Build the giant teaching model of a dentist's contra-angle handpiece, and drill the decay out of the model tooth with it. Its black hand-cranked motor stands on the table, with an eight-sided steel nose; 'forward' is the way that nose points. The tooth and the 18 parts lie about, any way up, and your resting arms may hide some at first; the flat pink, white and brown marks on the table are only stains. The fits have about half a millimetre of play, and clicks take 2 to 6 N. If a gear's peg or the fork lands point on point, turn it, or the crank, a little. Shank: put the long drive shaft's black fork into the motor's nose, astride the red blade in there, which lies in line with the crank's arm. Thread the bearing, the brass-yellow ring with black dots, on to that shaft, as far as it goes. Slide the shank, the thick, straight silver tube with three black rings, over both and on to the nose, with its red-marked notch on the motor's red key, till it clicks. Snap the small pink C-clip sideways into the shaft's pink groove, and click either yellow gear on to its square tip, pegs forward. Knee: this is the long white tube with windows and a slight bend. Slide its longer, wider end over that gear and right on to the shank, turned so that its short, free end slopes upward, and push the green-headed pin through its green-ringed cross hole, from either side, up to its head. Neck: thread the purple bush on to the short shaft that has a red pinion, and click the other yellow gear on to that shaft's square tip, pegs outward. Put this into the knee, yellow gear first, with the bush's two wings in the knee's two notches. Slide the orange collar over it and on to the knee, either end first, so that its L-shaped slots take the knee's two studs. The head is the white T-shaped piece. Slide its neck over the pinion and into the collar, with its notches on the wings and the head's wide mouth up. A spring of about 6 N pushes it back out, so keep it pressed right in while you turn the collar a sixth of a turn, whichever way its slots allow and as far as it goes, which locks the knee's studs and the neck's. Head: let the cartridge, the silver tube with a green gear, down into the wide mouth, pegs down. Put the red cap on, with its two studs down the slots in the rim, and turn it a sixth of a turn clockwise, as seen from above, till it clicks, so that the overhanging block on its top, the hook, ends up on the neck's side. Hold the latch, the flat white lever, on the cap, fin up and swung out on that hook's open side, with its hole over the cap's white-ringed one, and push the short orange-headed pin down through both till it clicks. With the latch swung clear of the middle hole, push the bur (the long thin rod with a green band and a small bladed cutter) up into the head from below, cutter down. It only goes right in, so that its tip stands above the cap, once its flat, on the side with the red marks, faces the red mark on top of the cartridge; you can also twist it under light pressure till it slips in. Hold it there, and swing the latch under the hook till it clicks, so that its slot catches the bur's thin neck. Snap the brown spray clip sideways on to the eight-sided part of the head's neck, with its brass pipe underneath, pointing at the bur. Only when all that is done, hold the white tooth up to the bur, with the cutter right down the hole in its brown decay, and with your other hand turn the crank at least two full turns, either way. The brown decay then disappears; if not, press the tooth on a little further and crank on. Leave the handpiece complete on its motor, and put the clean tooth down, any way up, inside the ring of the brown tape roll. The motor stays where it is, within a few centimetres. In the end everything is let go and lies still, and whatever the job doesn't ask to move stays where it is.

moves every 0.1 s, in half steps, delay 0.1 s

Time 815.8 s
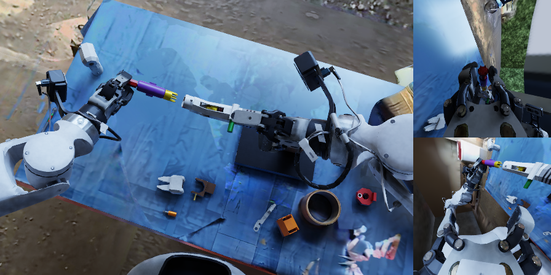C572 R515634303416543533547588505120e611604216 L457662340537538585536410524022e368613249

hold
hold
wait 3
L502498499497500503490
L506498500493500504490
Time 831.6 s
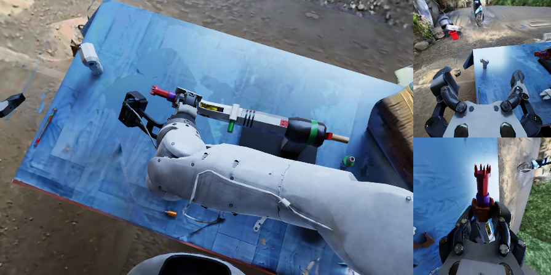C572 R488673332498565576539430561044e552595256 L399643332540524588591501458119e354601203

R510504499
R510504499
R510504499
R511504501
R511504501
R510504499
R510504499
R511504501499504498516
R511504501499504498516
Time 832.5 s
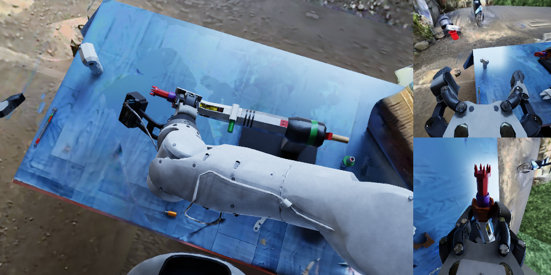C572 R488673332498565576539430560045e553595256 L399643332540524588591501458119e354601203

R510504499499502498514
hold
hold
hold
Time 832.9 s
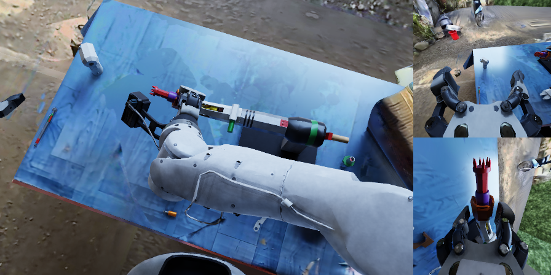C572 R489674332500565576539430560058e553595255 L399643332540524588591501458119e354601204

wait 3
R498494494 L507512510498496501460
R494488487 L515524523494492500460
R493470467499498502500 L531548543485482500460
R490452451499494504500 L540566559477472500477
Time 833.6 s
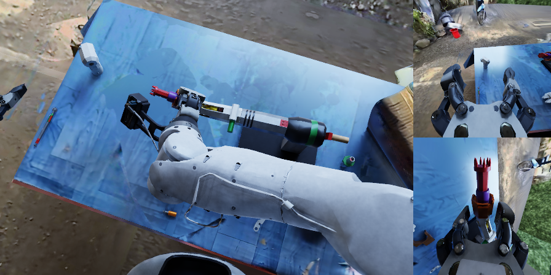C572 R489672329499565576539431561058e556593254 L401648337533528590594500466078e355602212

R488434441492486517500 L551574564473468499489
R486426435485478529500 L550574567471464500500
R486426444481472545500 L550572565469460500500
R486434450478468554500 L551568564469460500500
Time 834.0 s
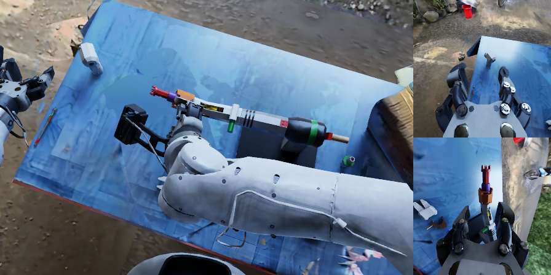C572 R485658317475570567540444573058e571589249 L409664350507548588600495495068e361605235

R491448461473472560500 L551564569471462500500
R493458467474476563500 L549568569471462500500
R493468475475482565500 L547570570473464501500e608544609
R495478481473486566500 L547568570477468500500e618546595
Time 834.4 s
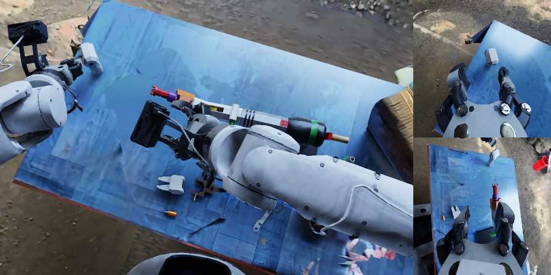C572 R483649309434559546542478588058e590598240 L418678363484565574597498523068e378609259

R496484487473490568500 L534556553485476498500
R500488492473496568500 L521538538490484501500
R498496494473500568500 L505518519494492502500
R497498497473504568500 L502506506
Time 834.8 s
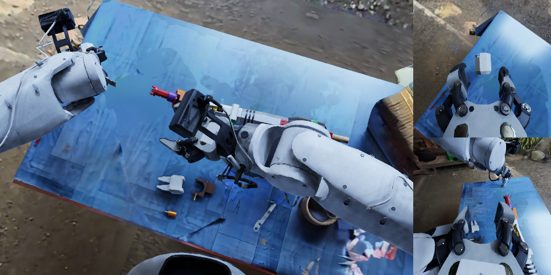C572 R481644306410526533538514591058e597613235 L424687372476571567594500534068e392615270

R499506498471508568500
R500508500471512568500
R501514502470516564500
R497514503470520564500 Le503484503
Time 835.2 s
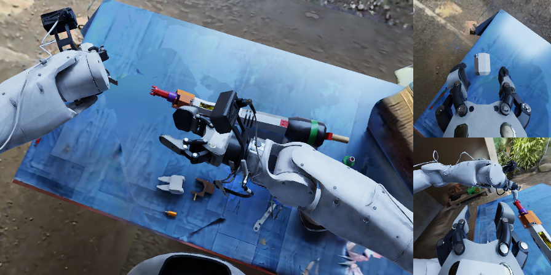C572 R482643306409488540530548583058e596628232 L423687372475571566594501534068e394614271

R495516504470524563500 Le503482503
R495520504469526561500 L499494502
R495524505469528559500 L504496501
R496528509466532557500 L504498501
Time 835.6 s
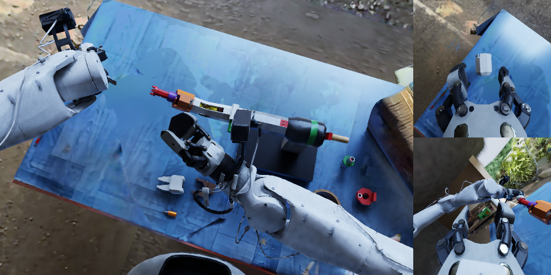C572 R482645308431462561517574565058e589644230 L422687371475571566594501535068e394613271

R497532511466536555500 L504500501
R496532514465536553500 L504500501
R497538518465538552500 Le505484505
R500540521464542548500 Le505482505
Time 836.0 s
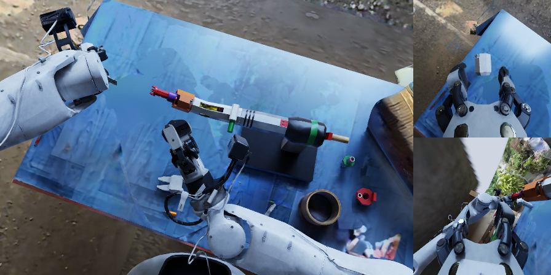C572 R483651312467459585500590543058e574659227 L423687371476571566594500535068e394612271

R498548523462544544500 L501494502
R499552527462546542500
R504564536461546540500
R505572540460544536500
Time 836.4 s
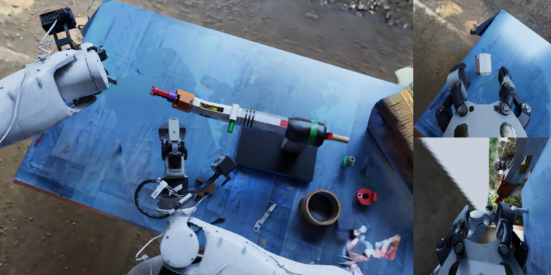C572 R484662317507480598482596521058e554668225 L423687372475571566594501535068e395610272

R506562536470534525500 Le505484505
R503544526480524518500e421508479 Le507482504
R504526515490512509500e455508480 L501496502
R503516503495504504500
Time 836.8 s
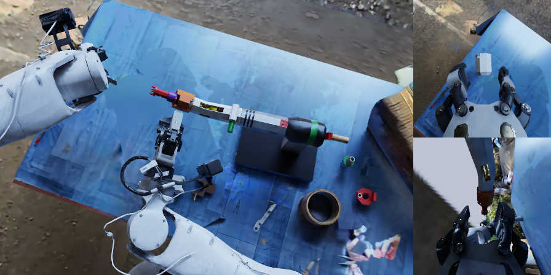C572 R485671323526498597472595510058e538670223 L422686371475571566594501535068e395608272

R502506499
hold
hold
hold
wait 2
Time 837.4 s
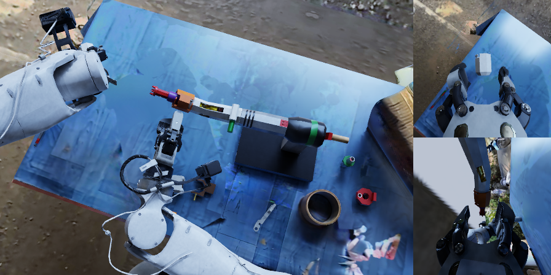C572 R485672323526498597472595510058e537670222 L423687371475571566594501535068e396608272

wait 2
L499508504499498498500
L498514509
L492526515
L489534520499498498500
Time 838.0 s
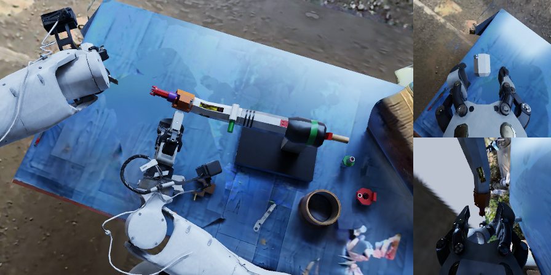C572 R485672323526498596472595510058e537670222 L423689373476571566594499535068e397610273

L486534518
L486530516
L489520513e521504509
L490514509e519498507
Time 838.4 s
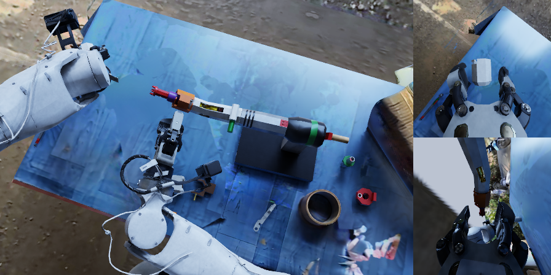C572 R485672323526498597472595510058e537670222 L422695376477572565594498535068e401612274

L491504507
L493500504
L496500501500498500460
L496500501500498500460
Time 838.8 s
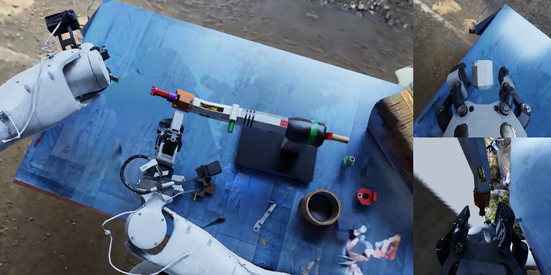C572 R485672323526498597472595510058e537670222 L421695377476572566593499535056e402612275

L496500501500500500460
L496498501500500500460
L496500501500498500460
L496500501500498500460
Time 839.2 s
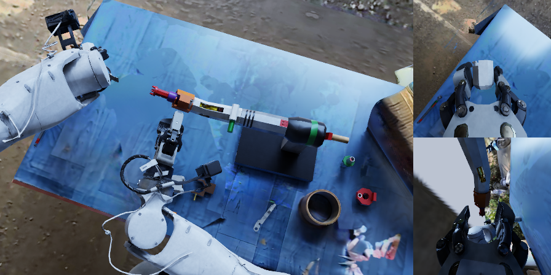C572 R485672323526498597472595510058e537670222 L421695377476572566594499535045e403612275

L496500501
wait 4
L498488499
L499478498
L498466480500512500490
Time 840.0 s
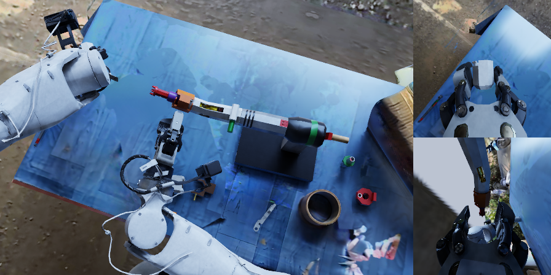C572 R485672323526498597472595510059e537670222 L421694377476572565593499536045e400610273

L495462462501522502490
L489474432501540502490
L494488412500556500490
L489500403498562499490
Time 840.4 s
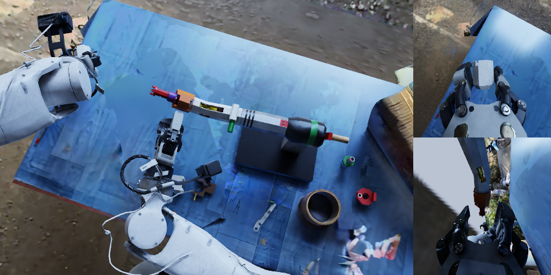C572 R485672323526498597472595510059e537670222 L421688366494571570600500509045e386603266

L491498409500564500490
L488496414500564500490
L488498414498564501490
L487496418500562500490
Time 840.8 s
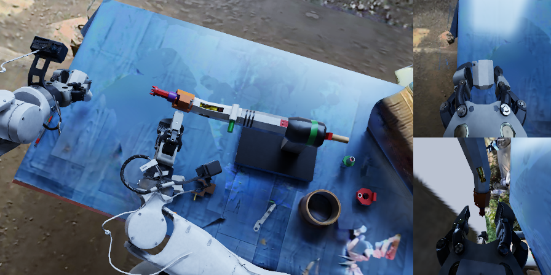C572 R485672323526498597472595510059e537670222 L420688348527571565592500461045e370599251

L487496418500562500490e453514430
L486496413500562500490e459520435
L484494413499560498490
L484500421500548500490
